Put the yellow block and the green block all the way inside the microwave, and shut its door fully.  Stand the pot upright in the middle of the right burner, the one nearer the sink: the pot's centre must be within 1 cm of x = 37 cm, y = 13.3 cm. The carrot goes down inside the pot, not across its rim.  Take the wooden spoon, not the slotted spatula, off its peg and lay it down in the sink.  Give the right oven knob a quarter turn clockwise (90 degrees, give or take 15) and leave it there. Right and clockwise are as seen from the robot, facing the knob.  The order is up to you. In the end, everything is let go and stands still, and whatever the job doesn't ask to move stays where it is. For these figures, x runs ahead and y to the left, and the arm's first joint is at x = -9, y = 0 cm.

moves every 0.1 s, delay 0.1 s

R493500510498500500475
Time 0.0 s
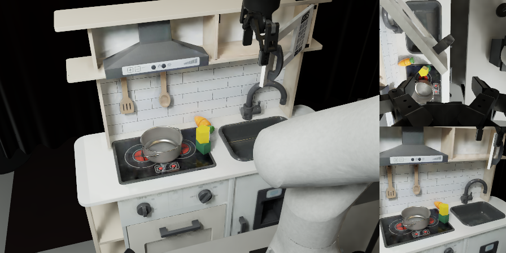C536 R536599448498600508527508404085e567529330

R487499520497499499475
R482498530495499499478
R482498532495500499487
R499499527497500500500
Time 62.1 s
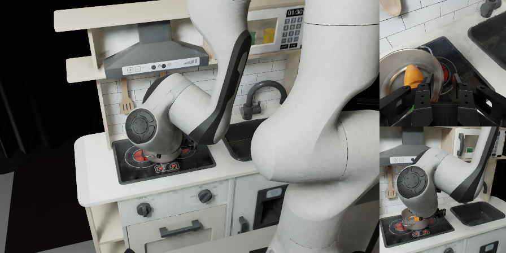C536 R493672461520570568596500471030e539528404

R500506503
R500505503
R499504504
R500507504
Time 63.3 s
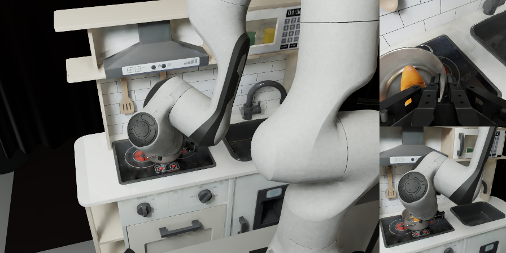C536 R493676463520570569596500471010e539530408

hold
R504492501
R508482503
R514483505
R517491506499500500492
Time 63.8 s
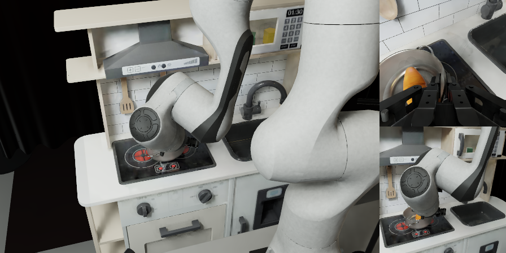C536 R496670464520570569596500471008e540528405

R517500506499500500492
R515499508500500500492
R512499507
R510501505
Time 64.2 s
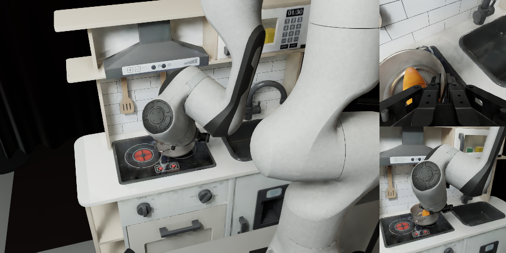C536 R502671466521570568596499471008e542526402

R506501503
R505503503
R503504502
R503504503
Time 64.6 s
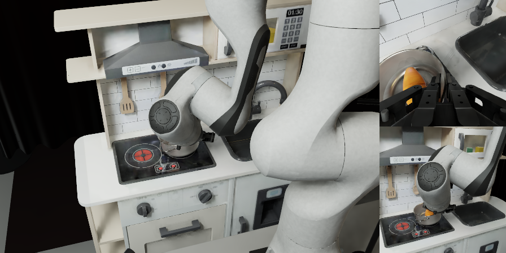C536 R505672467521570568596499471008e543526403

R502505503
R501506502
R501506501
R501507500
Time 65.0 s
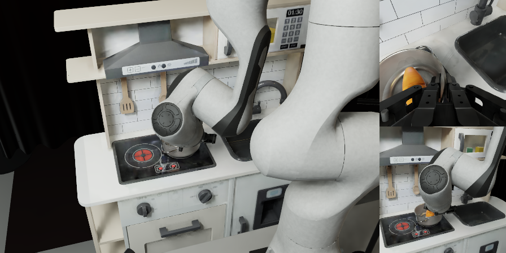C536 R506674468521570568596500471008e543527405

R500508501
R500507501
R500505500
R500503499
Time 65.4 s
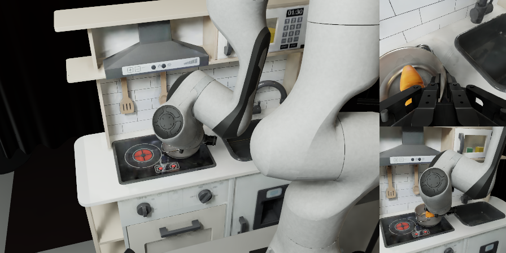C536 R507675468521570568596500471009e543528407

R500503499
R500503499
R500503499
R500503499
R500503499
R500502499500499500519
R500502499500499500519
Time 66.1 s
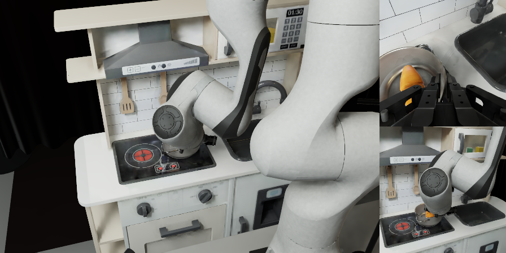C536 R506675468521570569596500471009e543528406

R499491497500499500519
R497477497501499500511
R492460497505496500500
R489453498509493500500
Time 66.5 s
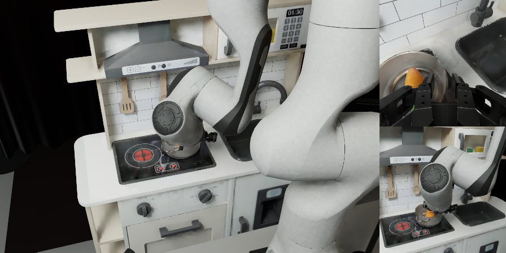C536 R505667468519568571596501474028e543525399

R486465505512490500510
R483480510514489499510
R483490514514489500507
R482490514514489500500
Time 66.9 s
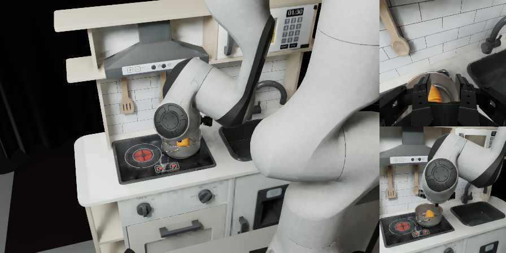C536 R498656471508553585599503489038e542521388

R483486513513489500500
R484488511512490500500
R487491510511491500500
R487490510511492500500
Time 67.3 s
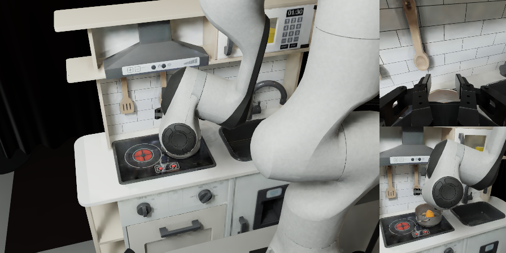C536 R492650476495537593600503504038e541523392

R488492508509493500500
R489492507508493500500
R491493508507493500500
R492494507507494500500
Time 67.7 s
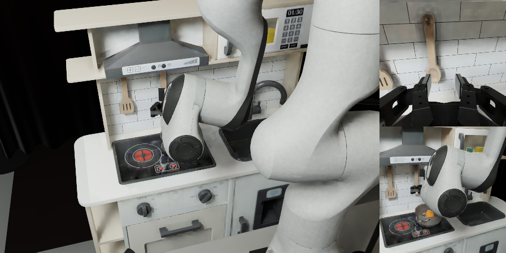C536 R487647480486525596599501514038e540524396

R493495505506495500500
R493495504506496500500
R494496504504496500500
R495497504504497500500
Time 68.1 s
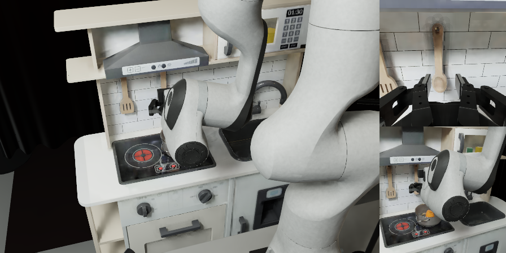C536 R484645482480518596598500520038e540525399

R497497502
R498498501
hold
hold
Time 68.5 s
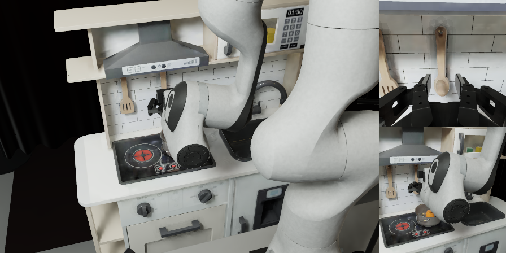C536 R484645482479516596598499521038e540526401

hold
R498501507
R496502514
R495504518
R496504516
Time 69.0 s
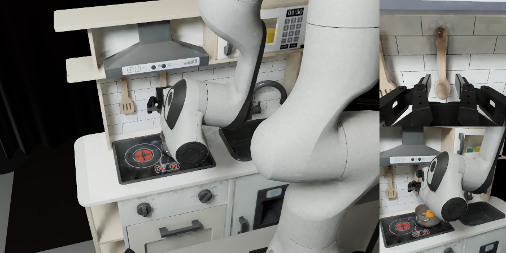C536 R483645487479516597598499521038e541527403

R496503513
R496502511
R498502507
R499502507
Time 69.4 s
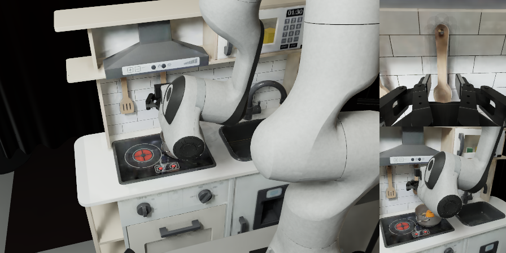C536 R481646491479516597598499521038e541529407

R498502506
R498502506
R498502506
R498501506
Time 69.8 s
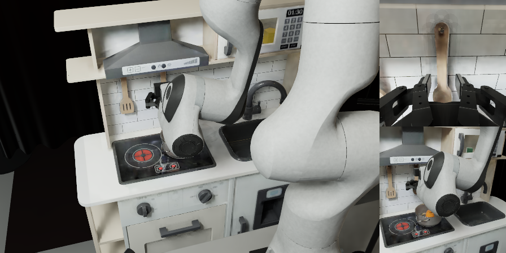C536 R481646493479516597598499521038e541530409

R498501508e496501501
R498502507e496502501
R498501504500499500462
R499500501500499500462
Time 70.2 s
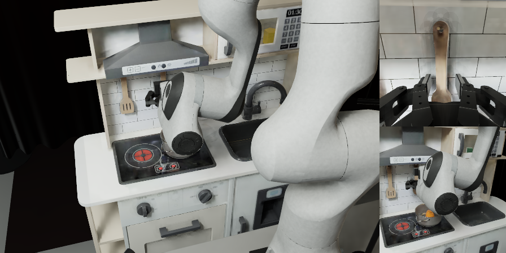C536 R481646495479516596598499521036e540530409

R501501500500500500466
R500501500500500501474
R499501499500500501483
R500501500500500500484
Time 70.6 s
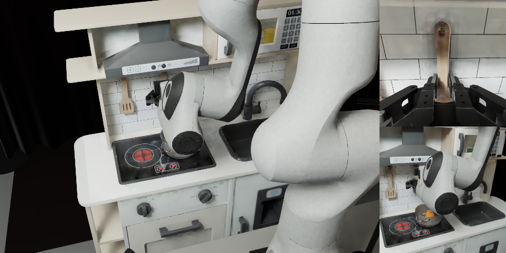C536 R480646496479516596598499522017e540530410

R500501500499500500484
hold
R503500488
R507500476
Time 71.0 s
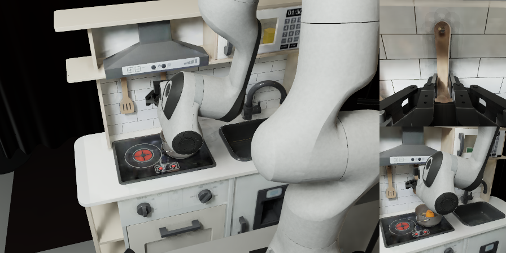C536 R480646495479516596598499522017e540529408

R513500469498502501490
R516500471497504503490
R520503482492509507490
R521501489490512509490
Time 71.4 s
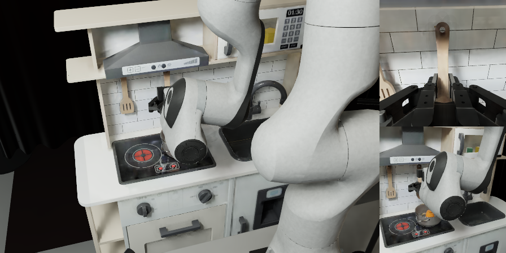C536 R487648484483521596599506516016e540526401

R516497494489512510490
R516498493489512510490
R518501492489513510490
R517501491489513510490
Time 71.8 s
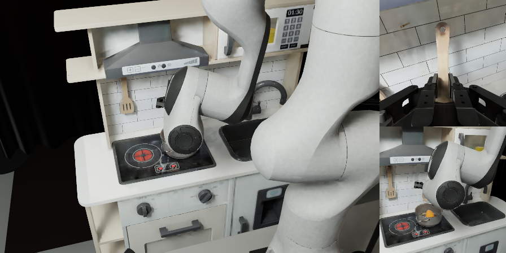C536 R493648482495534594598520498016e541523393

R515499491489512510490
R516499492489512510490
R517499493488513510490
R517500492488513510490
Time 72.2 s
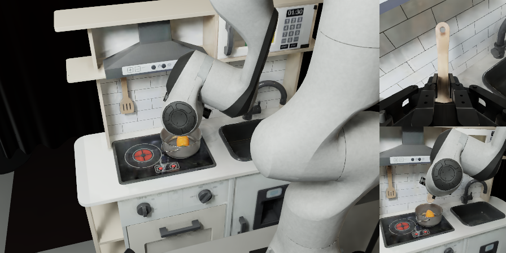C536 R501649478507551586590533473016e543520384

R516499493489512510490
R516500492489512510490
R516501492488512510490
R515500492488512510490
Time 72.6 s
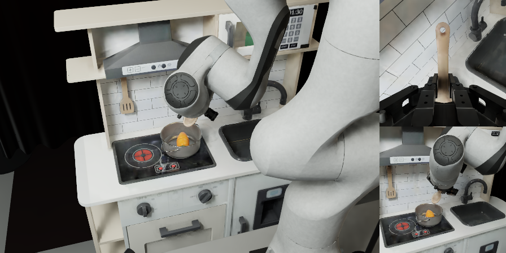C536 R508650474513566574577540451016e545519378

R516499492489512510490
R517500491489512509490
R516500491488512509490
R515500492488512510490
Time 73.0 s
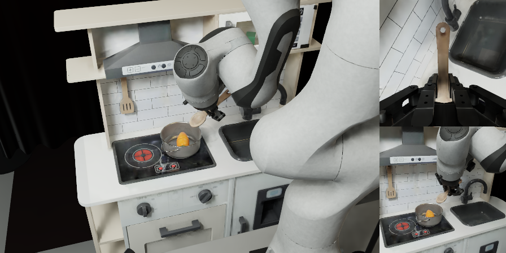C536 R515651471514580559560540431016e547518374

R516500492488512510490
R517500491489512510490
R517501491488512510490
R517503491488512511490
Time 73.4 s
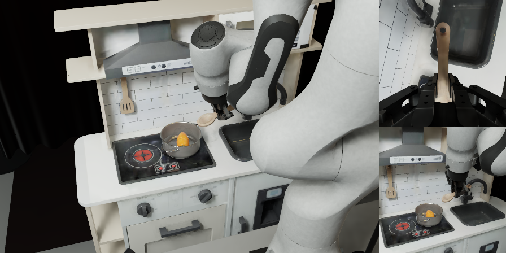C536 R522652468511590542540535415016e550518373

R522510496488511511490
R525515502490511510490
R525522508491509509490
R521524510492507507490
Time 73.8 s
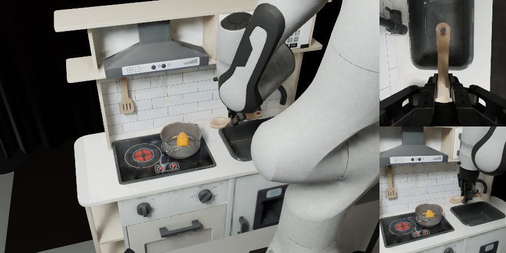C536 R531658467505596528522526406016e553518375

R510513508496504504490
R510512509498503503490
R513515510497504504490
R521524513495504505490
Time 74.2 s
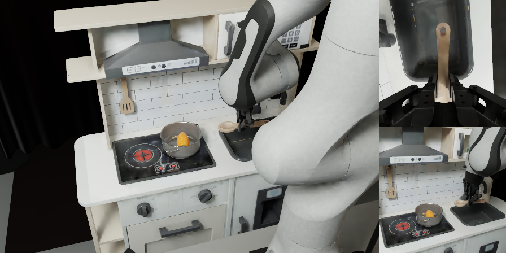C536 R538665469500598521514520403016e554520386

R518523516496504505490
R513519513497504504490
R513518511497503503490
R513519511498503503490
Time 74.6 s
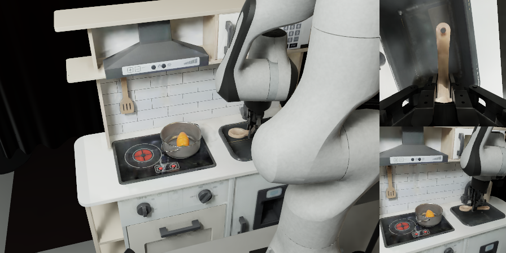C536 R546676474496599513506514401016e553524401

R511519511498504504490
R508518508497504504490
R506517507497503503490
R503516506497503503490
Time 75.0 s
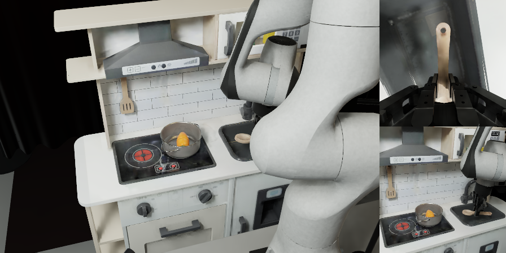C536 R551683477492599510500510401016e556529410

R502516505497503503490
R502515504497503503490
R501513504498503503490
R499507503
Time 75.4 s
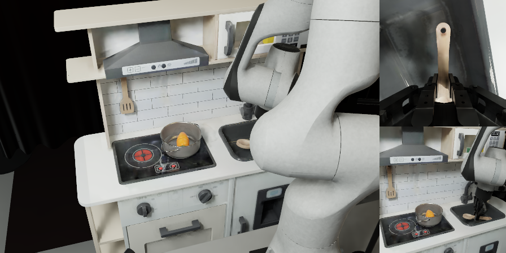C536 R552691478488599505494505400016e559533417

R499505502499501502490e498504506
R499505502e497504505
R498506503499501501490
R500506503499501501490
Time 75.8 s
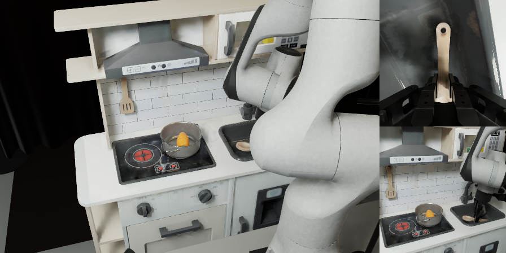C536 R552693478486599504493503400016e560536420

R501505502499501501490
R500503502
R499504502500501501490
R498505502499502501490
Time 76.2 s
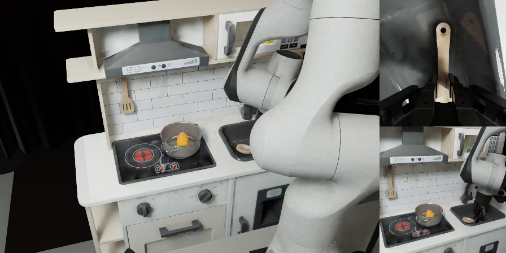C536 R552695478485599503491501400016e560537422

R499504501
R499502500
R500500500
hold
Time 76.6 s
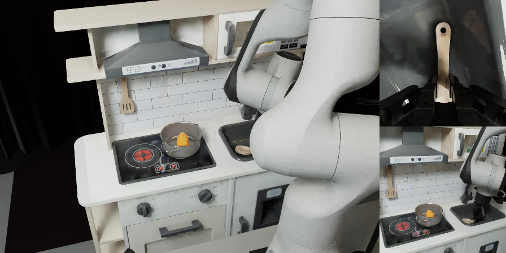C536 R552697478485599502490501401016e561538423

hold
R500499500500500500516
R500499500500500500516
R500487500500498499516
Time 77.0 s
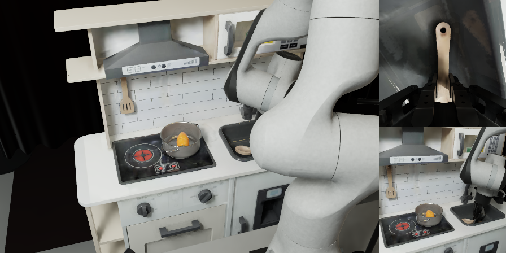C536 R552697478485599502490500401019e560537422

R500475501500496497508
R499460493498492493500
R498455486497490490500
R497468474497489487524
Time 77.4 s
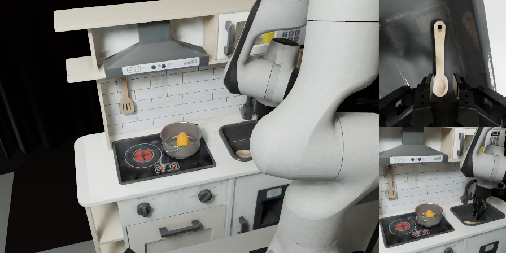C536 R551683476492600499500499400031e555530412

R497483468497489487524
R498496464497488487521
R497495467497488488513
R497492467498489488500
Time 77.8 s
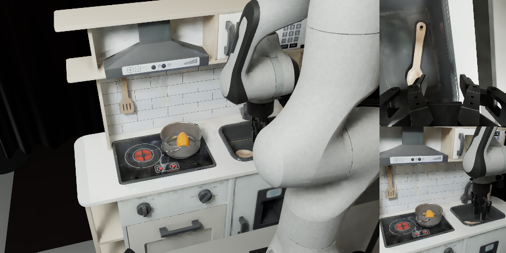C536 R549678462511599494517492402056e551524399

R496493465498489488500
R496494465498488488500
R496494466497488488500
R495493468498488488500
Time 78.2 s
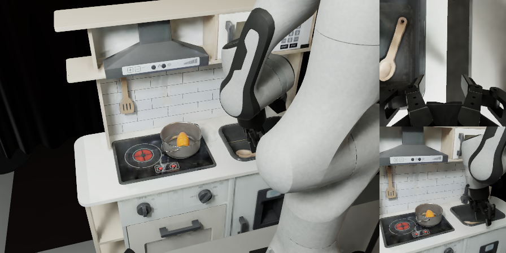C536 R548676448529596493532483407055e551521390

R494494467498488488500
R493495468498487487500
R492497470497486486500
R489500476497486486500
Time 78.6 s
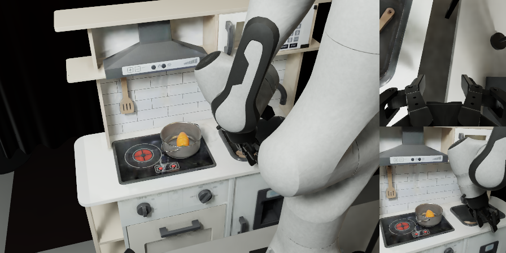C536 R545674434547588496546472416056e549520385

R488502480497486486500
R487505489497486486500
R486507495497486486500
R485509500497486487500
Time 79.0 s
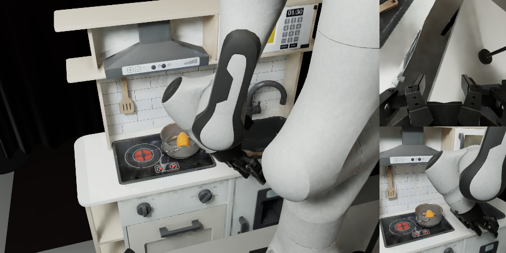C536 R540675428564577504555457428056e540522389

R486510501497486487500
R486510502497486486500
R485510502497486486500
R485510502497486486500
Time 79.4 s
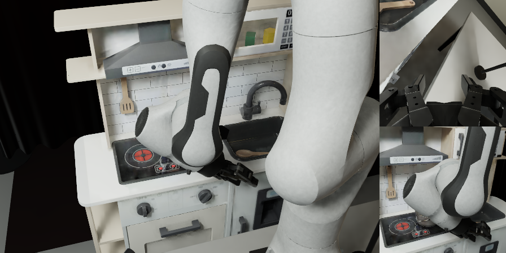C536 R536678428575565513558444441056e528528396

R486509502497486487500
R486509502497486487500
R485509502497486487500
R485509501497486486500
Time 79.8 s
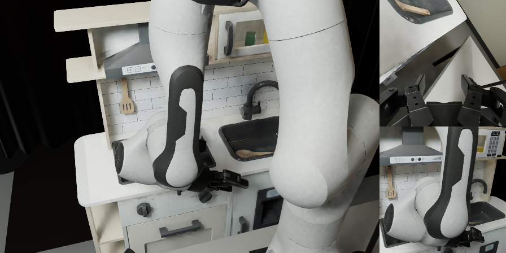C536 R530682428583550527556430456056e515537401

R485509501496486486500
R485510501496486487500
R485510502497486487500
R485510501497486487500
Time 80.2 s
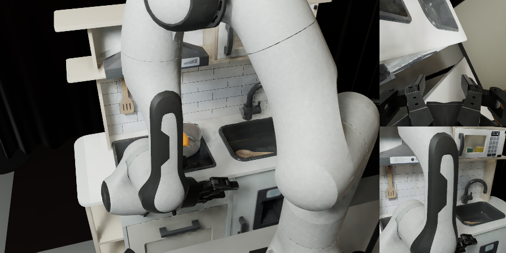C536 R525685428584534542548417471055e503548402

R485510501496486487500
R484510501496486487500
R485509501496486487500
R484511500496486487500
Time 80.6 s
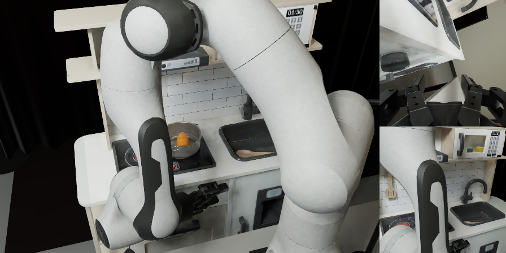C536 R519689428578519559533407486056e492560399

R484511500496485487500
R483511500497485486500
R483511500497486486500
R483512500497487488500
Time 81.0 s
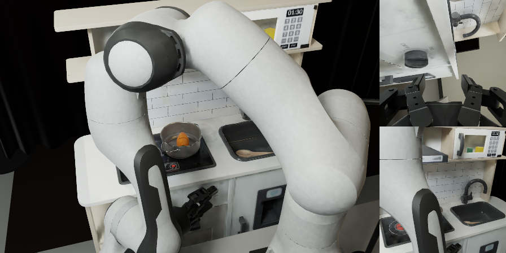C536 R512693428567507574515401496056e484570394

R484513502496488489500
R491514505497491492500
R496515508498494495500
R501514510499498497500
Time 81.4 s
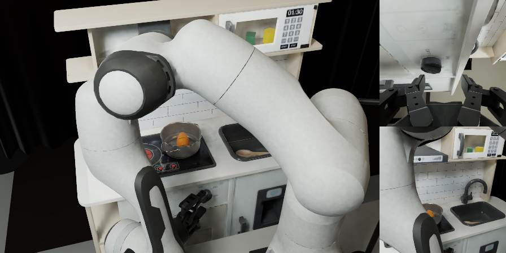C536 R509697430557502582503400501056e481578391

R502511510
R501508505
R501506505
R502505506
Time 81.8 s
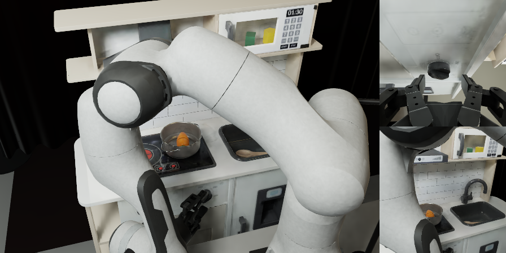C536 R509700433557501582501400500056e480581391

R503505506
R503504505
R502503504
R502503504
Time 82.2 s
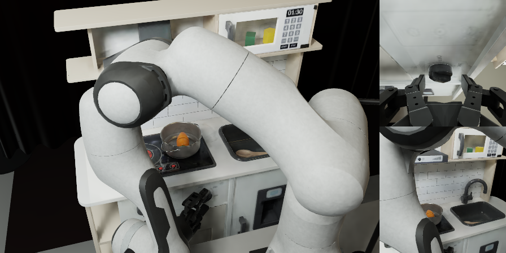C536 R511700435557501582501400500056e480581393

R503503505
R502503505
R501503503499499501460
R501503501499500501460
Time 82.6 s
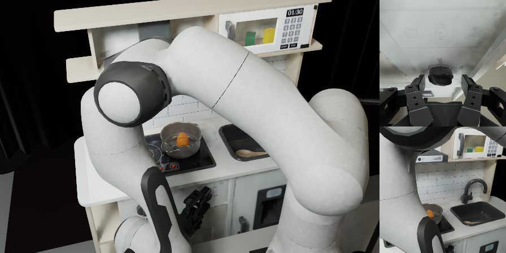C536 R511701437556501583501400500052e480581393

R501503499499500501460
R500502499499500501460
R500499500500500500463
R500499500500500500463
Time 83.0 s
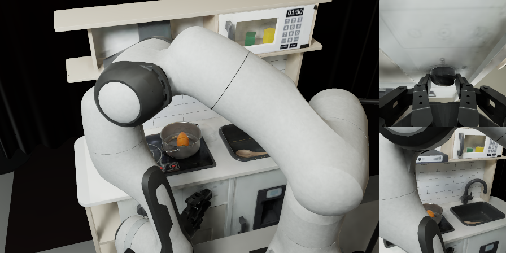C536 R511702437556502583502400501037e481581394

R500499500498500504463
R500500500497500509490
R500500499495500515490
R500500499495499517490
